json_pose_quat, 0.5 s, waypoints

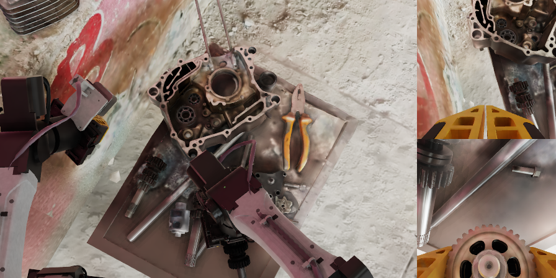R 151 -62 73, -16 -3 -99, 33 -94 -2, 56. L 304 200 203, 47 -40 -78, -61 -79 4, 0. Camera 43 -28 1083, 28 3 -96, 11 -99 0
{"right": {"position": [0.151, -0.062, 0.073], "rotation": [0.001, 0.983, 0.167, -0.079], "gripper": 0.056}, "left": {"position": [0.304, 0.200, 0.203], "rotation": [0.121, 0.896, -0.298, 0.305], "gripper": 0.000}}

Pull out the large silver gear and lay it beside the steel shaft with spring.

{"right": {"position": [0.129, -0.076, 0.042], "rotation": [0.008, 0.979, 0.101, -0.179], "gripper": 0.015}, "left": {"position": [0.307, 0.201, 0.219], "rotation": [0.114, 0.886, -0.308, 0.329]}}
